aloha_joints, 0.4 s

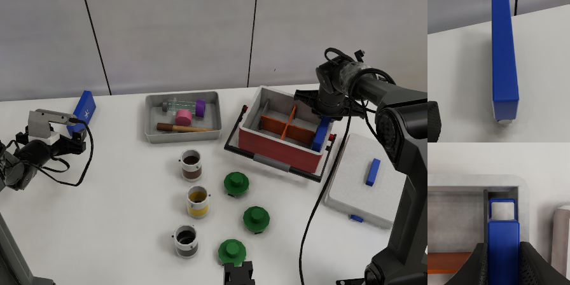R joints 7 111 -76 -20 45 48, 427 -313 109, 28 -19 -94, -49 -87 4, 20. L joints 16 119 -48 43 -42 -18, 472 332 76, 83 -25 -50, -29 -96 0, 86. Camera -211 34 919, 58 -6 -81, -10 -99 0
[0.284, 2.073, -0.838, 0.751, -0.725, -0.309, 0.86, 0.121, 1.936, -1.319, -0.349, 0.779, 0.833, 0.20]

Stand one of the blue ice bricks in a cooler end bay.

[0.284, 2.073, -0.838, 0.751, -0.725, -0.309, 0.86, 0.108, 1.946, -1.289, -0.352, 0.728, 0.836, 0.00]
